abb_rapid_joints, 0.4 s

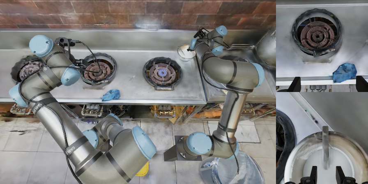R joints -97 -135 -69 -50 117 -56, 815 -415 127, 33 44 -84, 80 -60 0, 33. L joints -46 -54 -111 -85 73 41, 374 376 416, 45 0 -89, -1 -100 0, 88. Camera -144 24 1051, 48 1 -87, 1 -100 0
T_ROB_R: MoveAbsJ [-96.7,-134.6,-69.2,-49.7,117.5,-56.2], vmax, fine, tool0;
T_ROB_R: g_MoveTo 33.0;
T_ROB_L: MoveAbsJ [-46.0,-54.5,-110.9,-85.1,73.0,41.4], vmax, fine, tool0;
T_ROB_L: g_MoveTo 87.5;

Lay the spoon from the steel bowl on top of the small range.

T_ROB_R: MoveAbsJ [-96.1,-135.9,-68.3,-48.6,117.8,-55.4], vmax, fine, tool0;
T_ROB_R: g_MoveTo 32.6;
T_ROB_L: g_MoveTo 87.6;
